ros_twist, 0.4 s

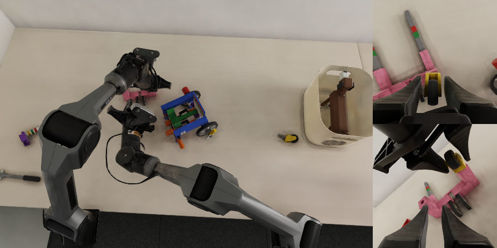R 380 198 72, 93 15 -32, -11 -74 -66, 16. L 453 146 80, 32 -4 -95, -19 -98 -2, 30. Camera -3 0 878, 37 2 -93, 6 -100 0

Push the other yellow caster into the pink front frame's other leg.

right_twist: {linear: {x: 0.000, y: 0.000, z: 0.000}, angular: {x: 0.00, y: 0.00, z: 0.00}}
right_gripper: {position: 0.015}
left_twist: {linear: {x: -0.017, y: 0.003, z: 0.045}, angular: {x: 0.00, y: 0.00, z: 0.00}}
left_gripper: {position: 0.031}
